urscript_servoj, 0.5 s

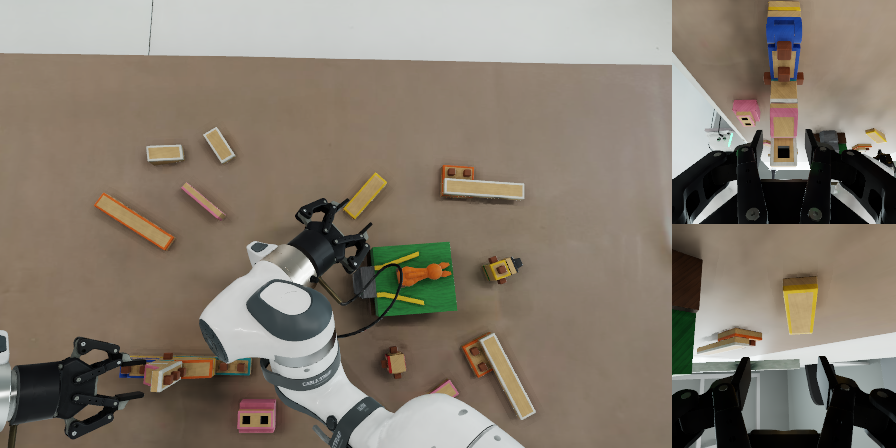R joints 37 34 13 -94 -67 103 -50, 584 -51 84, 58 -59 -56, 73 69 3, 57. L joints 3 -35 5 -162 -45 109 -56, 310 302 140, -1 -71 -71, 100 -2 0, 47. Camera 452 1 864, 15 -2 -99, 0 -100 2
servoj([0.6395, 0.5874, 0.2312, -1.6485, -1.1768, 1.8029, -0.8795]) # right
rq_move(88) # right
servoj([0.0482, -0.6152, 0.0907, -2.8234, -0.7830, 1.8996, -0.9779]) # left
rq_move(117) # left

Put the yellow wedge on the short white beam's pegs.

servoj([0.6478, 0.6830, 0.1887, -1.6143, -1.2825, 1.8608, -0.8695]) # right
rq_move(90) # right
servoj([0.0584, -0.6147, 0.0778, -2.8206, -0.7872, 1.8965, -0.9791]) # left
rq_move(116) # left
